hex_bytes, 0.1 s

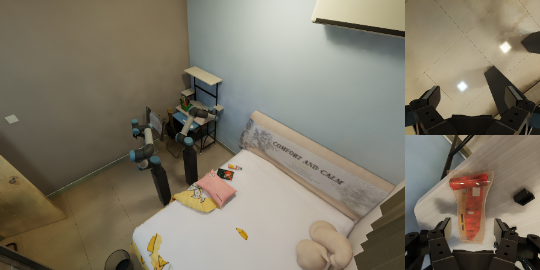R 119 1882 2562, 1 83 56, -100 0 2, 56. L -791 1614 1706, 1 100 3, 100 -1 -3, 85. Camera 2666, -1 67 74, 100 1 0

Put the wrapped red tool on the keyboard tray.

800800800800800800561800800800800800800002
